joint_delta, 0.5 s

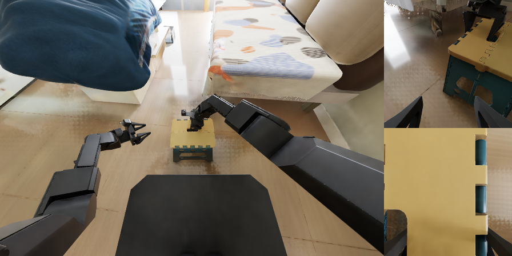R joints -47 -1 50 -31 0 58 22, 598 33 207, 1 45 -89, 100 1 1, 67. L joints 10 -26 9 63 -11 -69 16, 529 281 268, 55 -75 -36, -81 -59 -2, 58. Torso joints 300. Base. Camera 218 24 809, 51 1 -86, 0 -100 -1

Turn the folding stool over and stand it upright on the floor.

R493491510527508497496460 L500500500500500500497502
